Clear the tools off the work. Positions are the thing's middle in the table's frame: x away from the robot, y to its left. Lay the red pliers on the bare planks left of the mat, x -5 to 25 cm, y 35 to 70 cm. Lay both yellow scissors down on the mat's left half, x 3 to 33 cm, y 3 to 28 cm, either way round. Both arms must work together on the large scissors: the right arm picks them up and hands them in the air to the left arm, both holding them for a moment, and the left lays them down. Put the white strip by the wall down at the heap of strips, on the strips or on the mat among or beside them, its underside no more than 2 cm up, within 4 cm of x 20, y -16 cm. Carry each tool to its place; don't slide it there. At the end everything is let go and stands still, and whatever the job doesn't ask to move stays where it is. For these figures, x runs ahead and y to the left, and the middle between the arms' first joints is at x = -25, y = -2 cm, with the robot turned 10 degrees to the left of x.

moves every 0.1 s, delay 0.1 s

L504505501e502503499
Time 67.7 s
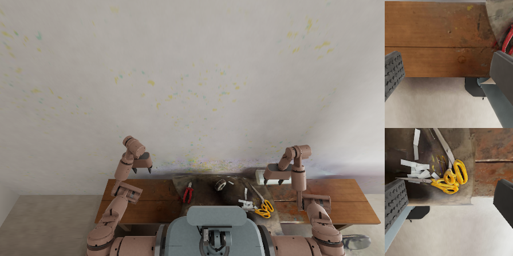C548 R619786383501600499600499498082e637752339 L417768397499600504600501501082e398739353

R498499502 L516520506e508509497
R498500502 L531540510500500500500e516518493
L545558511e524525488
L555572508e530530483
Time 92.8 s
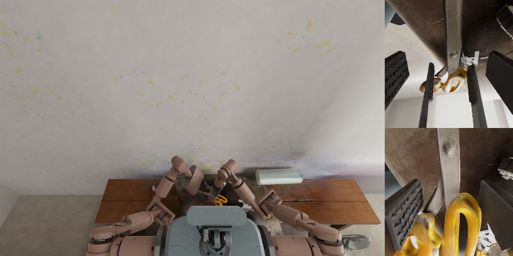C548 R526806371491599505546500589052e584757332 L514799374549585480538500593071e443758335

R496494502e503492511 L499501500500501500489
R496494502e505491512 L499501500500500500489
R498495502501499499500 L500500499500500500493e480496511
R498496502 Le475494514
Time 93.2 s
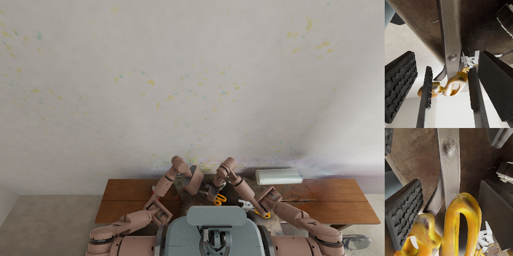C548 R525804371491599504544500590052e584754335 L514799374549585480538500592057e439758337

R498496501
R498496501500500501500
R498497501e505494508 Le481494511
R499498501e506493509 Le478492514
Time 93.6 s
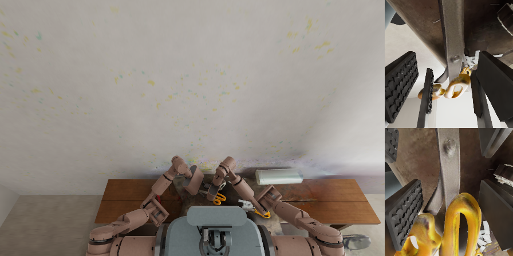C548 R524802372490599505544500590052e584753336 L514799374549585480538500592055e435757340

R500498502500499499500 L498501501
R499498501
R498497501
R498498500 Le483492511
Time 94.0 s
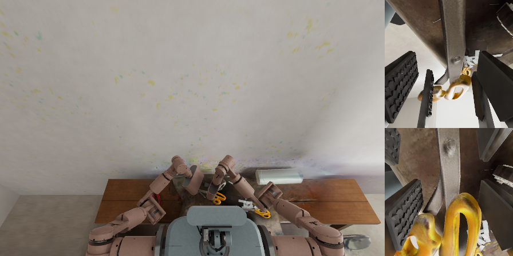C548 R523801373491599504543500590052e585751339 L514799374549585480538500592055e431755343

R499498500e505495506 Le482491511
R499498501e506494508 L498501500
R500498502
R499498501
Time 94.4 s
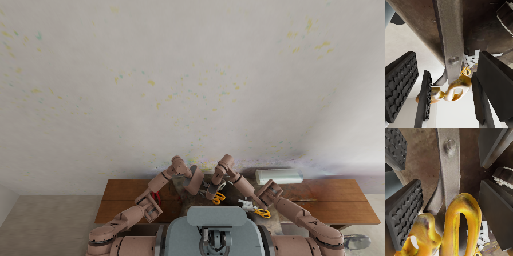C548 R523800372491599504542500591052e585749340 L514799374549585480539500592055e427753345

R499498500 Le488493508
R499498501 Le487492509
R499498501500500500500e504495506
R499498500e505494507
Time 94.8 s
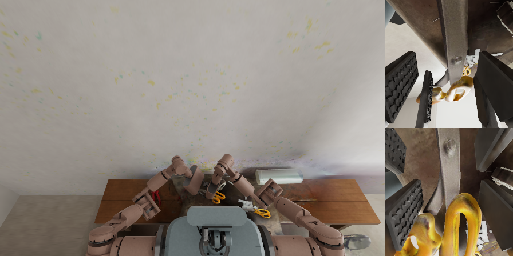C548 R522799373491599504542500591052e585748341 L515799374549585480539500592055e425752347

hold
hold
Le494496504
Le495496504
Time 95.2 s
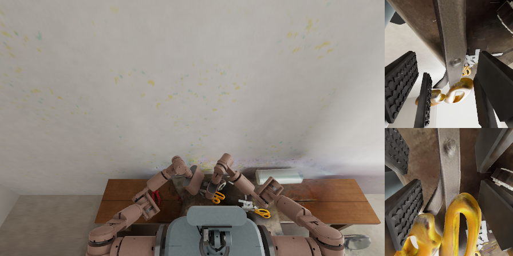C548 R522799373491599504542500591052e586747343 L515799374549585480538500592055e424751347

hold
hold
hold
L500500500499500500493
L500500500499500500493
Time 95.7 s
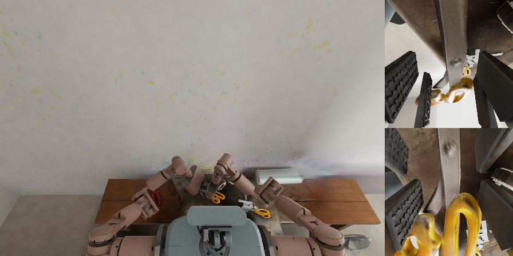C548 R522799373491599504542500591052e586747343 L515799374549585479538500592053e423751348

L500500500500499500485
L500500500500500500485
L500500500500500500485
L500499500500500500485
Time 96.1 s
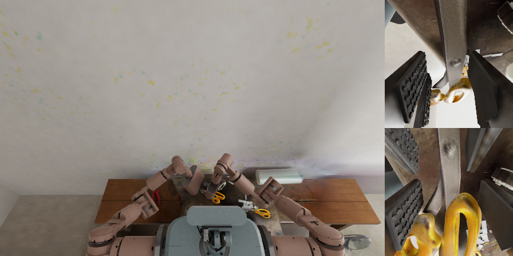C548 R522799373491599504542500591052e586747343 L514799374549585479538500592035e423750348

L500500500500500500485
L500500500500500500493
L500500500500500500493
L500500500500500500493
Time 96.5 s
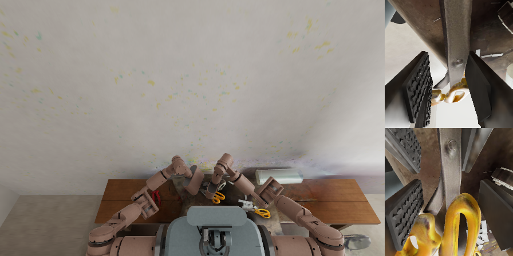C548 R522799373491599504543500591051e586747343 L514799374549585479538501592032e423750348

R499500500500499501504
hold
hold
hold
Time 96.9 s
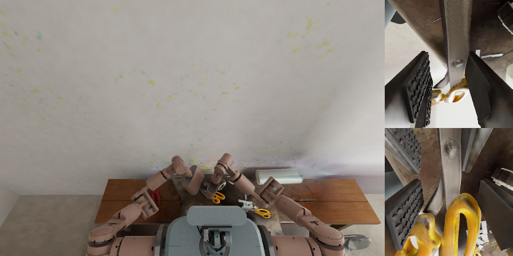C548 R522799373491599504542500591051e587747343 L514799374549585479538501592032e423750348

hold
R500500500500500500521
R500500500500500500521
R500500500500500500508
hold
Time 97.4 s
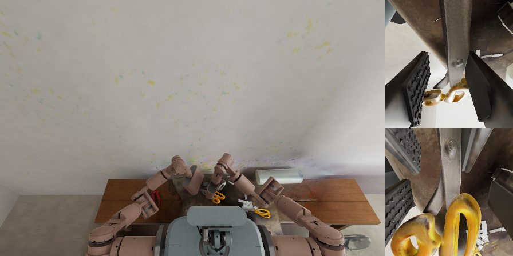C548 R522799373490599504542500591071e587747343 L514799374549585479538501592032e423750348

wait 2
R501494500
R501488500
R501489500
R501489500
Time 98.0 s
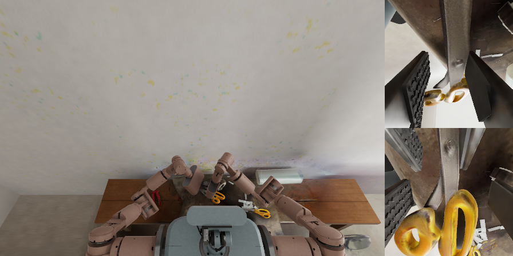C548 R522796373490599504542500591071e587746344 L514799374549585479538501592032e423750348

R501487499
R501489500e503490509
R501489500e504489509
R502486501
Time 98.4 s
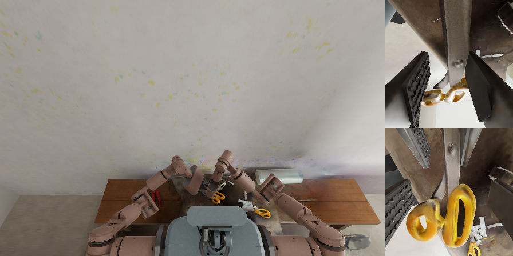C548 R522791372490599504542501591071e587743346 L514799374549585479538501592032e423750348

R502489500
R501495500
hold
hold
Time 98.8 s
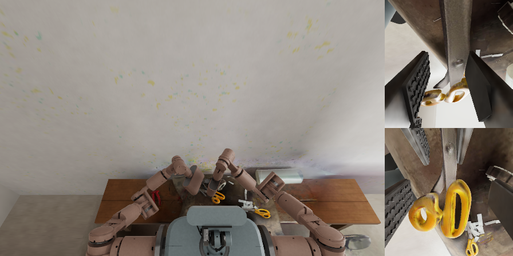C548 R523788373490599504542500591071e587741347 L514799374549585479538501592032e423750348

hold
L499505504500499500490e499502499
L496519516500496499490e498504496
L490537528499492499490e496508494
L480555535499489500490e495510491
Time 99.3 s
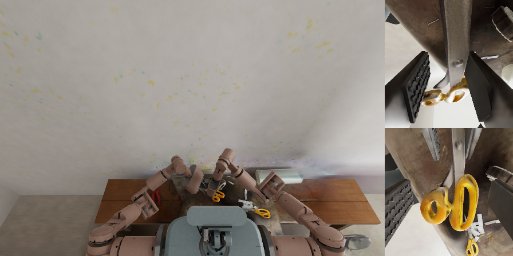C548 R523788373490599504542500591071e587741347 L514804379551584482535499594032e422751347

L471567536500488501490e494511490
L463572530500489503490e494511490
L458569522500490504490e496510491
L464555512500492504490e497508492
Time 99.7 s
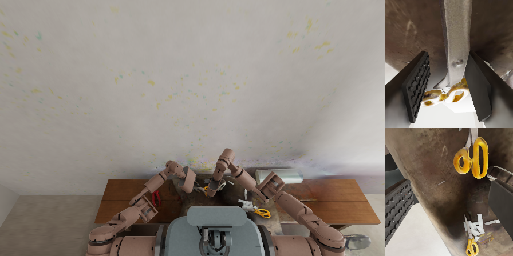C548 R523788373490599504542500591071e587741347 L501831393551585490520499598032e420755343

L476536505499495503490e498504496
L490515501e500501499
L498503500
hold
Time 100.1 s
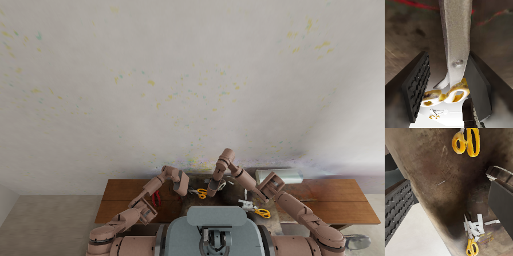C548 R523788373490599504542500591071e587741347 L491845395548587492514501599032e419758341

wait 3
L500502500
L500504500
L501504500
L501504499
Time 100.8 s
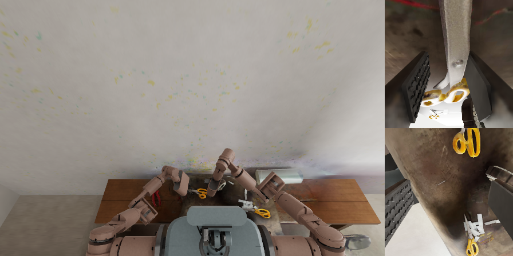C548 R523788373490599504542500591071e587741347 L492846395548587493514501599032e419758341

L500504500
L500504500
L500502500
L501502499
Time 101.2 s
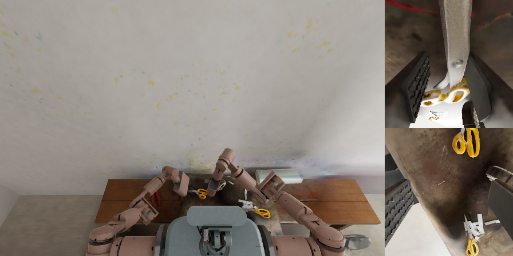C548 R523788373490599504542500591071e587741347 L492848395548587493514501599032e420757341

L501503500
L500503500e496497504
L500502499e495497504
L498503500
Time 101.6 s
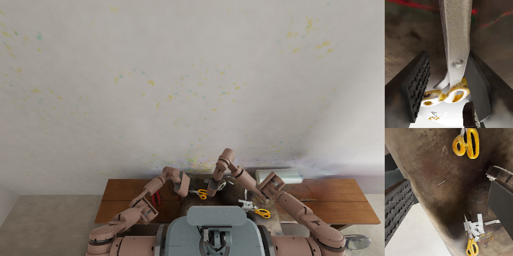C548 R523788373490599504542500591071e587741347 L493849395549587492514501599032e420757342

L499503500500501500490
L501502500
L500502500
L500502500
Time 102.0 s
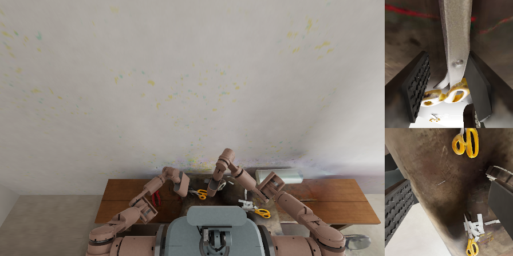C548 R523788373490599504542500591071e587741347 L492850395548587492515501599032e420756343

L500502500
L501502500
hold
hold
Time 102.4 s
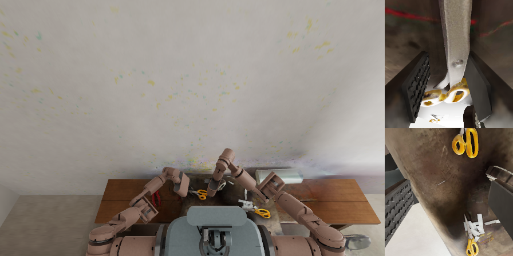C548 R523788373490599504542500591071e587741347 L492850395549587492515501599032e420756343

hold
hold
hold
L500500500500500500520
L500501500500500500520
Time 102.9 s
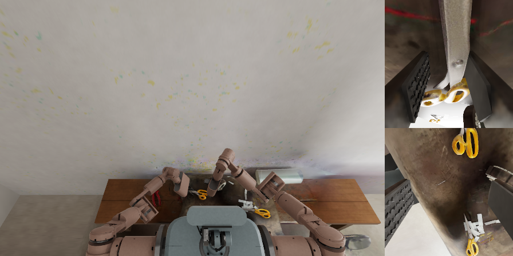C548 R523788373490599504542500591071e587741347 L492850395549587492515501599038e420756343

L500500500500500500508
hold
hold
hold
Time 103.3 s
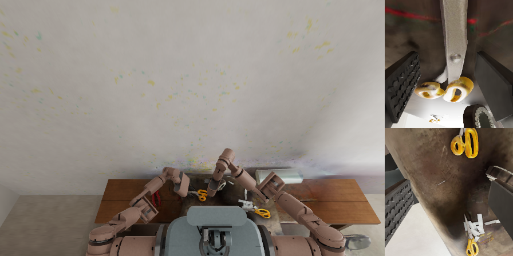C548 R523788373490599504542500591071e587741347 L492851395549587492515501599051e420756343

L499495499
L499488500
L499487500
L499492500
L497492500
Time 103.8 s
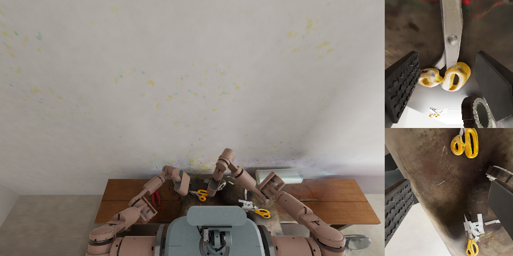C548 R523788373490599504542500591071e587741347 L493845396549587492515500599051e419756343

L497488500
L496487500
L497493500
L496492500
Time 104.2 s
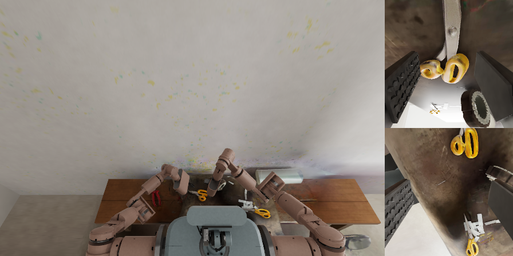C548 R523788373490599504542500591071e587741347 L492841396549587492515500599051e416756343

L495489500
L494487500
L496493500
L496493501
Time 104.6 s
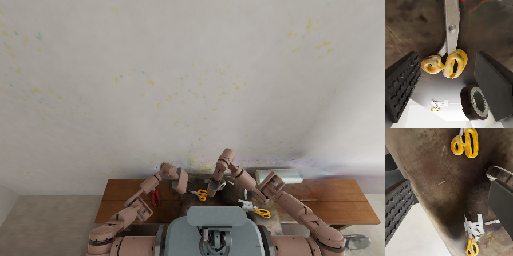C548 R523788373490599504542500591071e587741347 L490837396549587493515500599051e413756343

L495489500
L494487500
L496492500
L498498500
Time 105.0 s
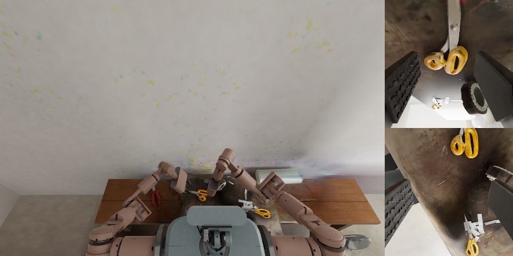C548 R523788373490599504542500591071e587741347 L489833395549587492515501599051e411756343

hold
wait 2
R498501505500503501500e499500499
R495503518501512503500e497502498
R495507536501524505500e495504496
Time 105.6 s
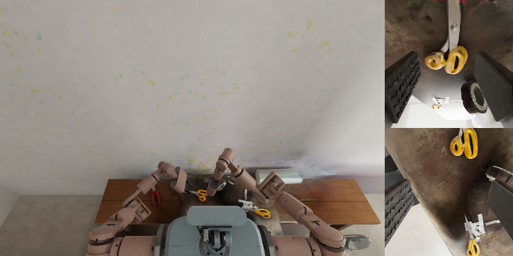C548 R523788375489599505546500589071e587741347 L488833395549587492515501599051e411756343

R498512551501533507500e494506494
R507520562501540508500e493508492
R519529567501545507500e492509491
R534540563500547505500e491509491
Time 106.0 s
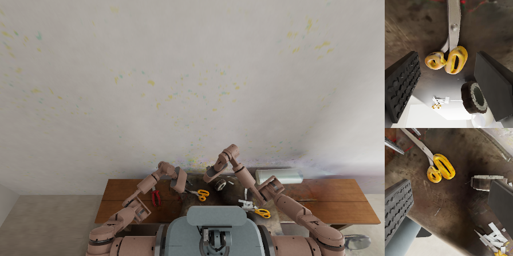C548 R524794398485598515585505553071e584744345 L488833395549587492515501599051e411756343

R547551554498547502500e491509490
R556560539498544500500e492508491
R559564523497540498500e494510490
R557564509497535497500e494508492
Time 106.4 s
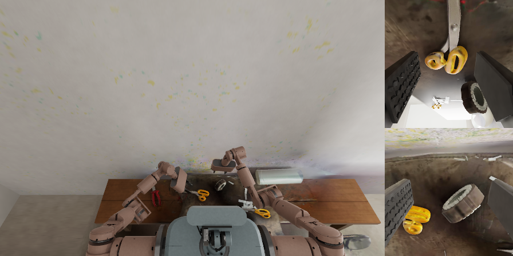C548 R545816419496598522599507486071e581748341 L488833395549587492515501599051e411756343

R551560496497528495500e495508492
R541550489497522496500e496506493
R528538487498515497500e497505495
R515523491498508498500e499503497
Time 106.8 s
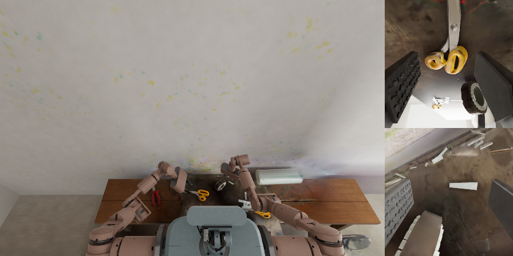C548 R565839418509598517586501448071e579750338 L488833395549587492515501599051e411756343

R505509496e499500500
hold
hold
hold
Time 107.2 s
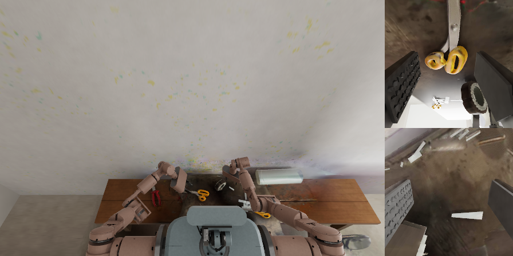C548 R568843416511598515583499444071e579751338 L488833395549587492515501599051e411756343

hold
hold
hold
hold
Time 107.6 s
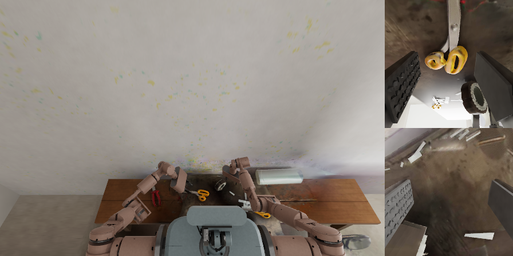C548 R568843416511598515583499444071e579751337 L488833395549587492515501599051e411756343

R504500495502500499494
R508500491503500499494
R509502488502500499492
R509503487502500498493e514518485
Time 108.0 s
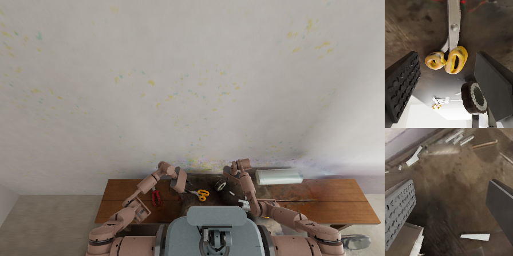C548 R570842415512598518583500444065e579755333 L488833395549587492515501599051e411756343

R507502486502500498500e515518485
R506502486502500498500
R504502486502501498500
R503502486502501498500
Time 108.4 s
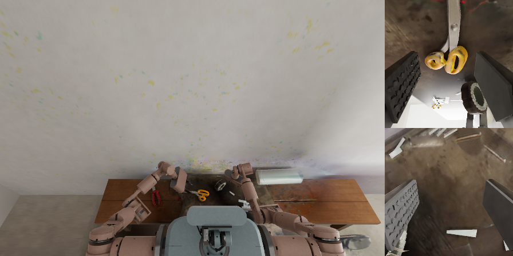C548 R572843410515597522583500444061e583762326 L488833395549587492515501599051e411756343

R501501491e512508494
R498502492e514507496
R498501492501500499500
R498501491502501499500
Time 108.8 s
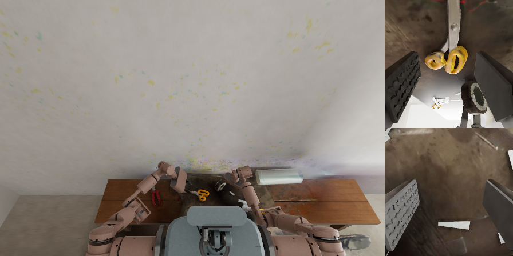C548 R572843406517596523582500443060e586765322 L488833395549587492515501599051e411756343

R497501491502500499500
R497501491e508505494
R497501492501500499500e510504497
R500501495
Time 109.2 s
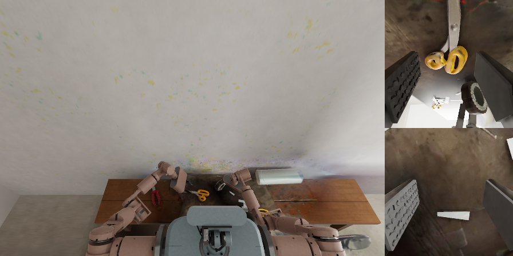C548 R570843402518595525582500443060e587768319 L488833395549587492515501599051e411756343

R499501496501500499500
R498501496
R497501495501501500500
R497500496e508502501
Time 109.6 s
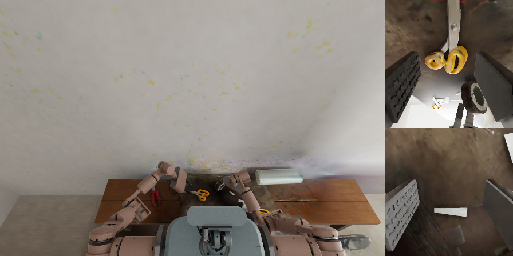C548 R570843401519594527582500443060e588769317 L488833395549587492515501599051e411756343

R497501496501500499500e509501503
R499500497
R499500497
R499501498
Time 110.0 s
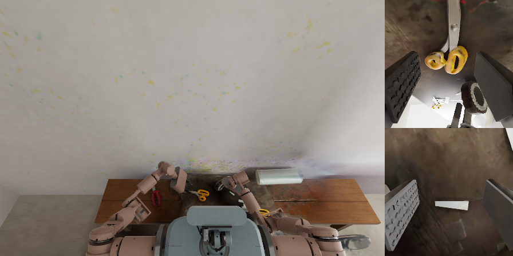C548 R569843399520594528582500443060e590769317 L488833395549587492515501599051e411756343

R499501498
R499500497
R499500497501501499500e506500502
R499501498e507500503
